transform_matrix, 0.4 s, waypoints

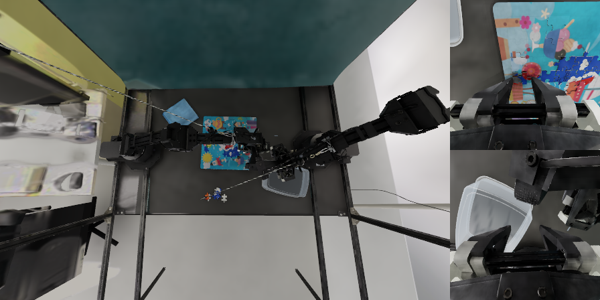R -83 -237 104, 2 -1 -100, 96 28 1, 51. L 4 -133 18, 1 0 -100, 4 100 0, 33. Camera -156 -10 807, 20 2 -98, 0 -100 -2
right matrix: -0.278 0.960 0.016 -0.083 0.960 0.278 -0.012 -0.237 -0.016 0.012 -1.000 0.104; gripper: 0.051
left matrix: -0.999 0.042 0.008 0.004 0.042 0.999 0.000 -0.133 -0.008 0.000 -1.000 0.018; gripper: 0.033

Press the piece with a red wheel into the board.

right matrix: -0.278 0.960 0.016 -0.083 0.960 0.278 -0.013 -0.237 -0.017 0.012 -1.000 0.104; gripper: 0.052
left matrix: -0.999 0.042 0.008 0.004 0.042 0.999 -0.011 -0.134 -0.009 -0.011 -1.000 0.020; gripper: 0.022
